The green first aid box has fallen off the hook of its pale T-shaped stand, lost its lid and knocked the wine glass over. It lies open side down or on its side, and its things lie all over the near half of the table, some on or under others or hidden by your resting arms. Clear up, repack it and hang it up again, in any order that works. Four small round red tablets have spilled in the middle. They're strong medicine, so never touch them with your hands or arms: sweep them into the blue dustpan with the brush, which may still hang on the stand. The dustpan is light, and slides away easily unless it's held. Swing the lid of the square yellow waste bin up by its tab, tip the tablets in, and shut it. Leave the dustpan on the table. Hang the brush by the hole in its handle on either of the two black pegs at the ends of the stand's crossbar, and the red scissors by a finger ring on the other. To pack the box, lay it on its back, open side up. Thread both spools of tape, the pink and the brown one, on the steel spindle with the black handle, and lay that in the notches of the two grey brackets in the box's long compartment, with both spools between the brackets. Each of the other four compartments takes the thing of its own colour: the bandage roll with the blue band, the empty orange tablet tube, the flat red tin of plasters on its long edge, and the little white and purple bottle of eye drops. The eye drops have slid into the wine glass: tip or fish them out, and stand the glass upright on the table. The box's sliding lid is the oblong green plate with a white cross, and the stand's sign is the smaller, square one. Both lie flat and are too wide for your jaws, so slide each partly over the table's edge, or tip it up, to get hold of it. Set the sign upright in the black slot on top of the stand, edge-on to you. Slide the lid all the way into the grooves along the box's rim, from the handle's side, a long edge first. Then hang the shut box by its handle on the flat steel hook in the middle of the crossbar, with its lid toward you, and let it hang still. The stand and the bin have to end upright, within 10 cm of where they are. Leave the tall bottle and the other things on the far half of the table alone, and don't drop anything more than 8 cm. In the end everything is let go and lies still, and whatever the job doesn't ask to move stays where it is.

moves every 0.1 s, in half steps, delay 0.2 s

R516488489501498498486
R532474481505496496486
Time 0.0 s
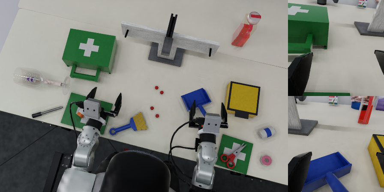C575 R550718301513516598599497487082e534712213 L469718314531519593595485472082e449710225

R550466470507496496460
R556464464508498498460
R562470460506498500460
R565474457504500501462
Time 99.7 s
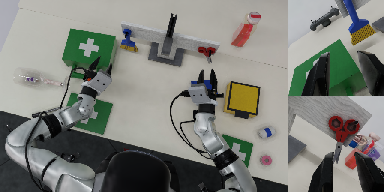C575 R547701323510500600585449492024e562693238 L466706333535518592572557461034e420674266

L450526464509522570500
L447536465503518572500
L443544466501516572500
L446554471498512567500
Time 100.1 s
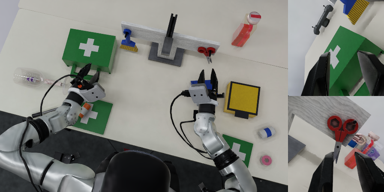C575 R547701322511500599585449491024e563693238 L457709328538527588537583458034e417667262

L448562479495510564500
L453568488493506556500
L455570496491502550500
L468550498495500533500
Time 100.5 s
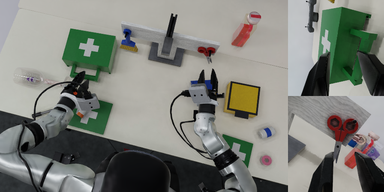C575 R547701322511500599586449491024e563693238 L451717324533541585502590456034e417665261

L479526500497498518500
L487510499498498507500
L491508498
L491506498
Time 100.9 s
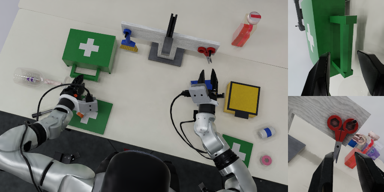C575 R547701322511500599586449491024e563693238 L447723324528547584491588454034e417667262

L491506498
L493504498
L496502499
hold
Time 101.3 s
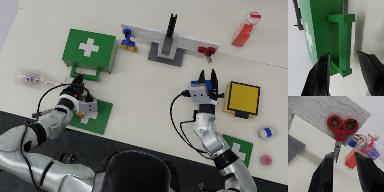C575 R547701322511500599586449491024e563693238 L447724324527547584490588453034e417667262

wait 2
L504510513
L507518525
L509520531
L506516528
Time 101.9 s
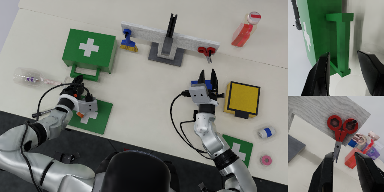C575 R547701322511500599586449491024e563693238 L448725325527548583491588453034e418669262

L505512524
L505508519
L507506517
L506506515
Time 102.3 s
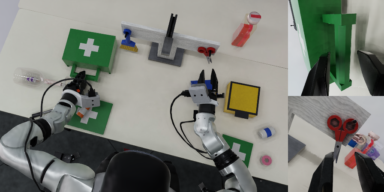C575 R547701322511500599586449491024e563693238 L448728330526548583490587453034e419673264

L507506517
L507506517
L506502513
L504500507502500499466
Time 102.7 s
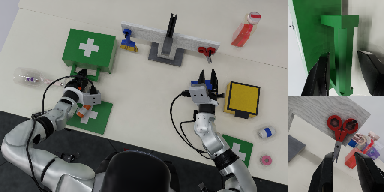C575 R547701322511500599586449491024e563693238 L449730332526548583490587452034e420675266

L505498503502500499465
L504498501500500500479
L504502501500500500482
L506502500500500500482
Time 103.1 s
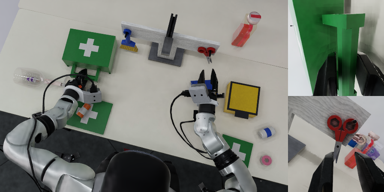C575 R547701322511500599586449491024e563693238 L449729333526548584490588453019e421676266

L504502499500500500482
hold
L504502499
hold
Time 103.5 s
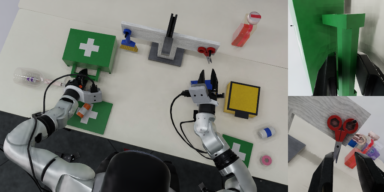C575 R547701322511500599586449491024e563693238 L449729333526547584490588454019e421676266

hold
R524484468502492485540 L504482505
R546470435504482470540 L504462513
R549458422504478462540 L505444519
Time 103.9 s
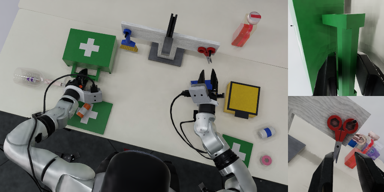C575 R549701321510501599585447491037e565691235 L449729333526548584490588453019e421675266

R528448430504476462525 L504432528
R508460460504484478512 L504422538510498497490
R498476484506490490500 L506420544510498497490
R492490500504496501500 L504416543510498497490
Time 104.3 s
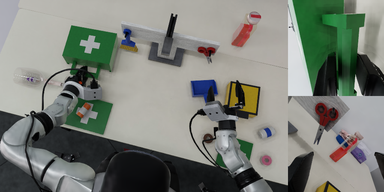C575 R558695308500501600571429500080e571681224 L450723335526552582488586450019e420671267

L501412539510498497490
L498402530510498497490
L501396518511498495490
L503384518517500495490
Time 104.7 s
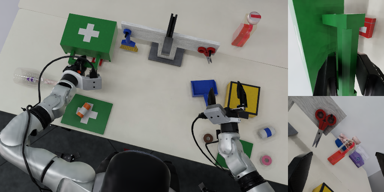C575 R557694308498499600571430500080e572679223 L450712340525552582488585449019e420667267

L508374523524500495490
L504382515516498491490
L497394505504496486490
L494416508507492473490
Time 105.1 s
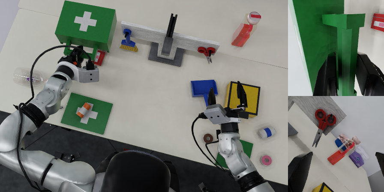C575 R557694308498499600571430500080e572679223 L451696342526548584488588454019e419661265

L497428518517490464490
L500434523525490456490
L494430522529490455490
L495430518528490453490
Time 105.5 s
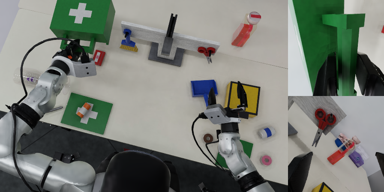C575 R557694308498499600571430500080e572679223 L451689342529543585504589454019e419658263

L499428517528492451490
L505428511528494451490
L508428506528496451490
L515430500525500449490
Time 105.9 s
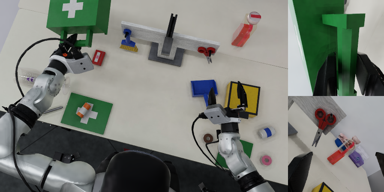C575 R557694308498499600571430500080e572679223 L451683344534527590529588463019e419658262

L517430495525502449490
L522432490525504449490
L523432487523504448490
L526436480521508448490
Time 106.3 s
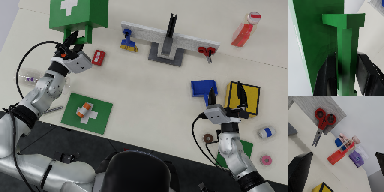C575 R557694308498499600571430500080e572679223 L455677343540509591551580469019e418658262

L525440478519508449490
L524442475519510449490
L524444473517510448490
L522450467513510449490
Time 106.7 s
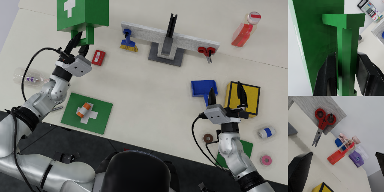C575 R557694308498499600571430500080e572679223 L460671339545492589569566471019e418659262

L521452465511512449490
L521458463508514448490e495520497
L520462461506514448490e496524499
L520458459506514448490
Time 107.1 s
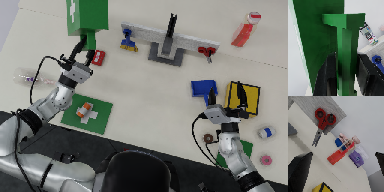C575 R557694308498499600571430500080e572679223 L465668333548478585582546466019e418662262

L523448456510514447490
L521468455503516449490
L516482454497516453490
L516488452495516454490
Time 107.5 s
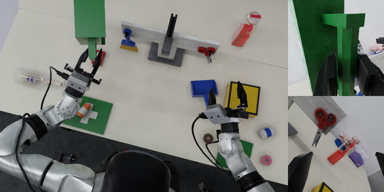C575 R557694308498499600571430500080e572679223 L469666326546466582588522459019e417666262

L516496452491516455490
L514502454488516456490
L512506455486516456490
L509514458480512458490
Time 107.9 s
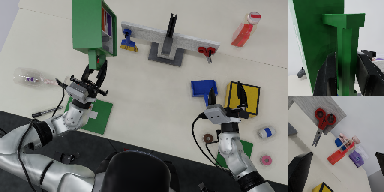C575 R557694308498499600571430500080e572679223 L472668318544460581586493449019e418673261

L510520460478512458490
L505528465473508464490
L503534468471506464490
L499542473469502469490
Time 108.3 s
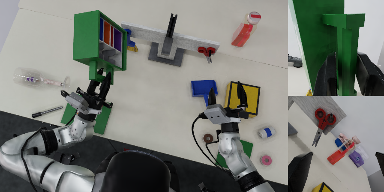C575 R557694308498499600571430500080e572679223 L474673312540463584580469448019e418679259

L498546478465500470490
L500550484463498473490
L503554487460498474490
L509556489460500476490
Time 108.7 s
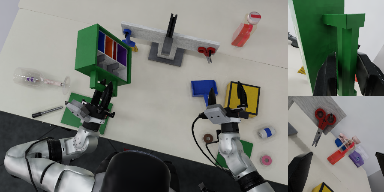C575 R557694308498499600571430500080e572679223 L474684309534478591572444459019e419686257

L516554489458502476490
L526548491460506474490
L533542493460508474490
L543536492460510476490
